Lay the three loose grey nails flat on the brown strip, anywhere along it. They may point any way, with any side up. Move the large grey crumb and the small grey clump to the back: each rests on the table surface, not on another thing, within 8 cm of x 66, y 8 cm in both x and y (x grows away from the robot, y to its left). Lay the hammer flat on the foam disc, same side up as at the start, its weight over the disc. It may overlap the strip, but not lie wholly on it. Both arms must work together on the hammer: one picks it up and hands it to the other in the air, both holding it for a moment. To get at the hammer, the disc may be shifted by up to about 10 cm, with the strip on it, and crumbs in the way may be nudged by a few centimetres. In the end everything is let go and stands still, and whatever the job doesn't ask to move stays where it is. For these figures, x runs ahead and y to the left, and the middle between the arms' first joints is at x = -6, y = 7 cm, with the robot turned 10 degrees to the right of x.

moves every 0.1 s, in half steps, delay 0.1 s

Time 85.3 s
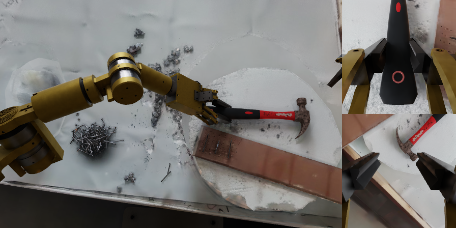C568 R597653323490599491433500575059e643591287 L535697327570571497495501400030e408633298

L500500500500500500516
hold
hold
hold
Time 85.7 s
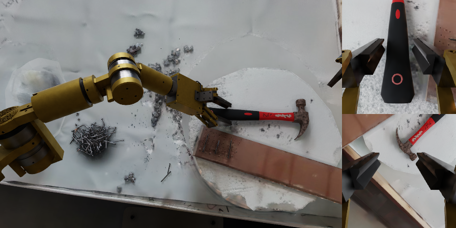C568 R597653323490599491433500575059e643591287 L535697327571571497495501400046e408632298

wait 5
L494484500e488498507
L476442505498500498500e467486524
L451398511e442470541
L431368516e427458548
L417366515e422452546
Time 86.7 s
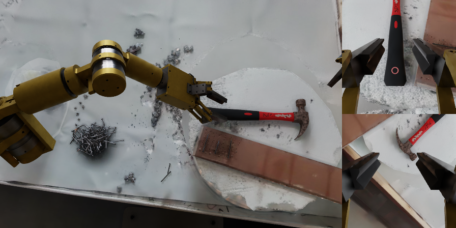C568 R597653323490599491433500575059e643591287 L526678327571570495495498400046e399628304

L423388512504500500500e430458536
L445428511e453470523
L476470507e478488509
L494494504
